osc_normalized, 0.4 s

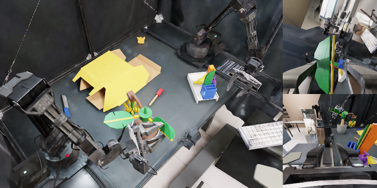R -343 -256 120, 0 100 -6, 100 0 0, 42. L -285 192 242, -33 -94 2, -35 10 -93, 49. Camera -510 512 918, 45 -44 -78, -71 -71 0

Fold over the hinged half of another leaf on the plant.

[0.000, 0.000, 0.000, 0.000, 0.000, 0.000, -0.34, -0.106, 0.004, 0.043, 0.001, 0.000, 0.005, -0.53]
